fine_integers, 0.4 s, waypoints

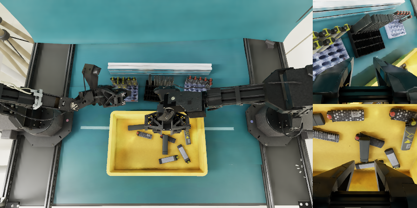R -53 -22 89, -24 0 -97, -1 -100 0, 31. L 100 134 117, 44 -70 -56, -40 -71 58, 31. Camera -158 24 806, 29 -1 -96, 0 -100 1
-5293,-2177,8923,-31177,170,3771,3067,10033,13445,11737,22590,-2660,7547,3127

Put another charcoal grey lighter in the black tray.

-5231,-2195,8534,-31222,328,3960,3198,7853,14010,12493,22176,-3236,5914,3204
